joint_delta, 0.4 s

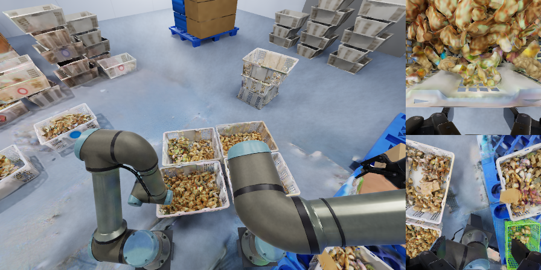R joints -1 -108 84 -56 -94 160, 111 -527 745, -6 19 -98, -94 -34 -1, 88. L joints 82 -51 148 -187 -90 -102, 337 339 142, 0 0 -100, -100 -9 0, 70. Camera -41 8 1238, 63 -1 -78, -3 -100 -1

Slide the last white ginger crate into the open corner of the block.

R500500500500500500499 L491497502501500491501
